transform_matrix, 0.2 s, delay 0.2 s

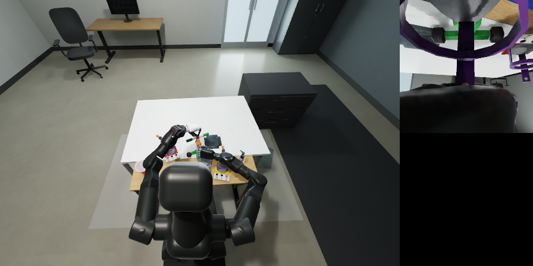R 548 -31 160, 75 33 -58, -40 92 0, 20, tips -54 94 165, -58 134 178, -50 91 113, -69 94 108, -86 95 101. L 607 -10 241, -4 -17 -99, 69 -72 9, 0, tips -4 125 148, -3 152 157, 16 107 102, 27 112 103, 43 113 105. Camera -95 -35 1141, 63 1 -78, 2 -100 0
right matrix: -0.529 -0.402 0.748 0.548 -0.231 0.916 0.329 -0.031 -0.817 0.001 -0.577 0.160; gripper: 0.020; thumb: -0.054 0.094 0.165; index: -0.058 0.134 0.178; middle: -0.050 0.091 0.113; ring: -0.069 0.094 0.108; little: -0.086 0.095 0.101
left matrix: 0.720 0.693 -0.043 0.607 0.679 -0.715 -0.166 -0.010 -0.146 0.090 -0.985 0.241; gripper: 0.000; thumb: -0.004 0.125 0.148; index: -0.003 0.152 0.157; middle: 0.016 0.107 0.102; ring: 0.027 0.112 0.103; little: 0.043 0.113 0.105

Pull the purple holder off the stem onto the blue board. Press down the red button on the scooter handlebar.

right matrix: -0.532 -0.399 0.747 0.529 -0.223 0.917 0.331 -0.040 -0.817 0.009 -0.576 0.159; gripper: 0.000
